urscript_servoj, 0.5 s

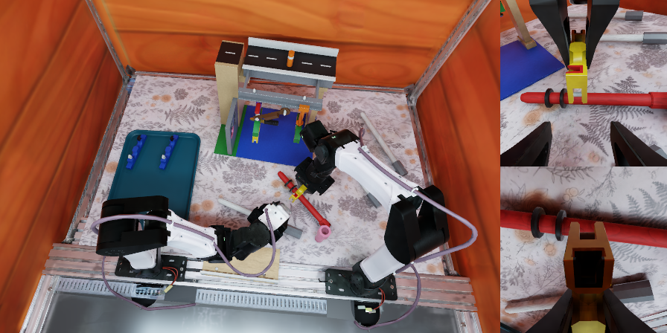R joints 32 94 72 -64 -12 71, 248 -125 102, -6 20 -98, -66 -75 -11, 18. L joints -80 94 30 41 -38 -7, 171 -64 107, 72 -61 -32, -67 -73 -11, 44. Camera -135 19 940, 47 2 -88, 8 -100 2
servoj([0.5498, 1.6466, 1.2530, -1.1209, -0.2012, 1.2368]) # right
rq_move(204) # right
servoj([-1.4034, 1.6361, 0.5181, 0.7136, -0.6589, -0.1284]) # left
rq_move(130) # left

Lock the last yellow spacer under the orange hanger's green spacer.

servoj([0.5499, 1.6466, 1.2530, -1.1196, -0.2016, 1.2367]) # right
rq_move(255) # right
servoj([-1.3477, 1.7451, 0.5753, 0.8033, -0.6286, -0.1050]) # left
